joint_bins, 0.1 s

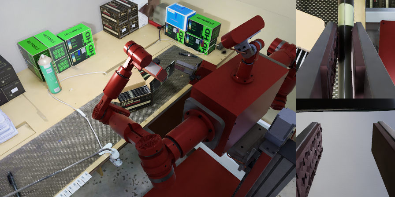R joints 94 -74 -119 -112 53 -1 -139, 372 -113 216, 80 52 30, -36 2 93, 31. L joints -151 -97 140 -111 -59 104 -7, 364 29 226, 9 -55 -83, -99 -9 -5, 8. Camera -249 627 977, 52 -45 -72, -66 -75 0

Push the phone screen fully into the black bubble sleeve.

127 129 128 127 128 128 128 168 128 128 128 128 128 128 128 0
